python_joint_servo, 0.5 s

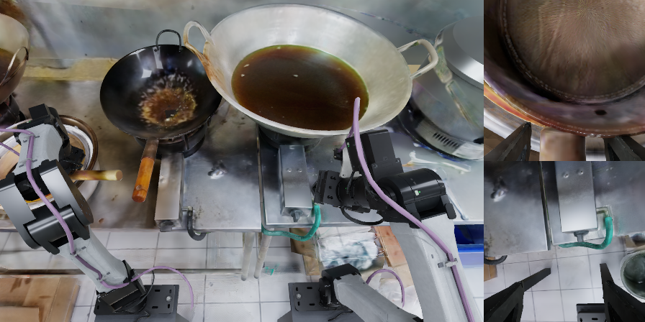R joints 14 54 78 -85 -2 25, 176 -210 300, 46 15 -87, -12 -96 -23, 56. L joints 30 105 85 -56 -14 -45, 323 491 141, 8 33 -94, 97 -23 0, 52. Camera -117 4 856, 56 -3 -83, -2 -100 3
right.servo_j([0.242, 0.946, 1.369, -1.485, -0.039, 0.432])
right.gripper.move(0.056)
left.servo_j([0.518, 1.825, 1.477, -0.979, -0.251, -0.794])
left.gripper.move(0.052)

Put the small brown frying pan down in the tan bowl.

left.servo_j([0.489, 1.771, 1.606, -1.180, -0.249, -0.827])
